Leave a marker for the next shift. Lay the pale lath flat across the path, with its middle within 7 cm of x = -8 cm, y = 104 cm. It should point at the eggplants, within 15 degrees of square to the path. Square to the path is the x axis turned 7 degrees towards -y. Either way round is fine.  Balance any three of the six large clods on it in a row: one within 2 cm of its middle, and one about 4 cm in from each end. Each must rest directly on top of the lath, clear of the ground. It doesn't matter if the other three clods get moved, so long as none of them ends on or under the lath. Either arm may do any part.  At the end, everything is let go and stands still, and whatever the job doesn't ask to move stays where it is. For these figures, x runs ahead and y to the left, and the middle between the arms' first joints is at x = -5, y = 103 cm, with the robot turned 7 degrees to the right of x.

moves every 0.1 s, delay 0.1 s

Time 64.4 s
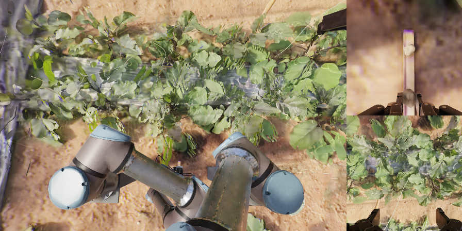C575 R589582321502588548400503500088 L506853220500600500600500497022

L500514500
L500513500
L500511500
L500509500
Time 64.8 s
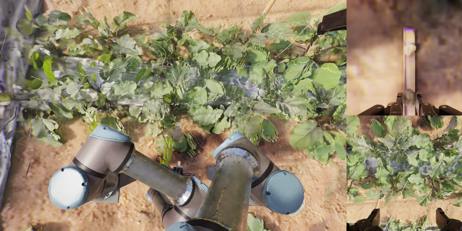C575 R589582321502588548400503500088 L506856220500600500600500497022

L500507499
L500506499
L501504499500500501522
L501502499500500501522
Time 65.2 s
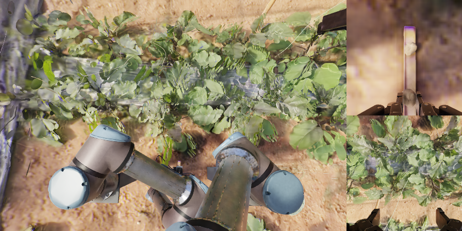C575 R589582321502588548400503500088 L506858220500600500600500497022

L501501499500500501522
L500501500499500500522
L501500499499500500522
L501500499499500500505
